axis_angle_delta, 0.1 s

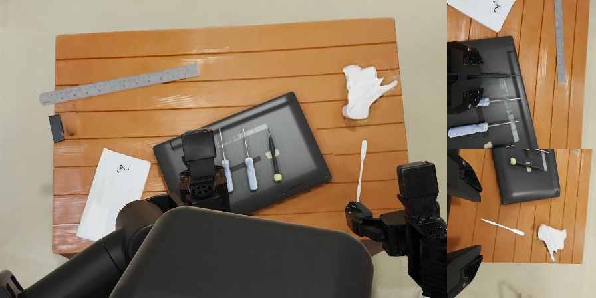R 237 -262 101, 49 7 -87, 14 -99 0, 70. L 307 48 52, 46 5 -89, 11 -99 0, 8. Camera 109 18 1106, 23 -1 -97, -5 -100 0

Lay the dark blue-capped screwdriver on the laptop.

right position: 0.0 0.0 0.0; gripper: 7.0
left position: -0.3 0.0 -0.7; rotation: -0.07 0.97 0.23 0.3; gripper: 0.0
